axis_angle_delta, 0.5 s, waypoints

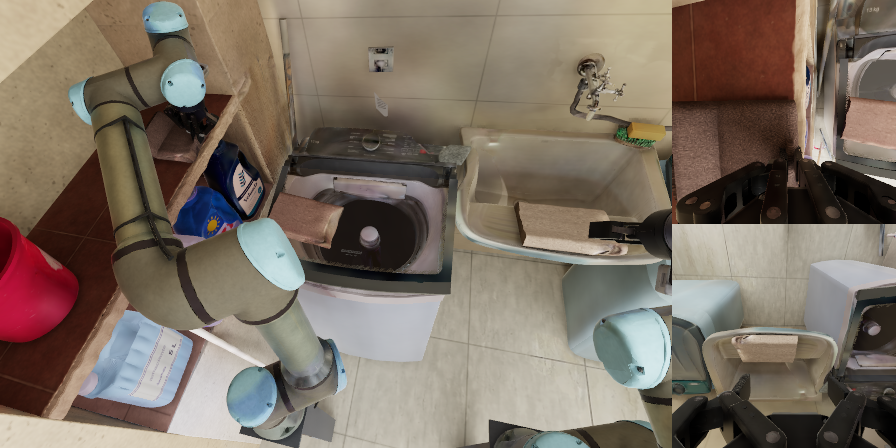R 370 -361 434, 50 2 -87, 0 100 1, 88. L 534 571 442, 0 25 -97, -1 -97 -25, 10. Camera -52 -3 1047, 51 22 -83, 21 -97 -13

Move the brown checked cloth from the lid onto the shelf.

left position: 0.0 0.1 -0.1; rotation: 0.99 -0.11 0.07 0.7; gripper: 4.2
